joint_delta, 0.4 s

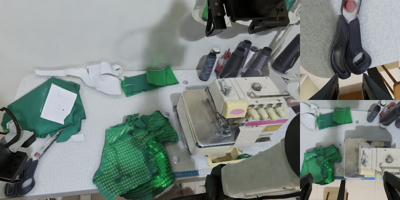R joints -12 78 99 -85 -5 -12, 276 -266 413, 45 -1 -89, 1 -100 2, 98. L joints 12 90 27 -27 0 33, 176 260 59, -2 0 -100, -35 -94 0, 34. Camera -81 -2 640, 62 -19 -76, -19 -98 9

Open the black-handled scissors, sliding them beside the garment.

R500500500500500500501 L504573479598500503501
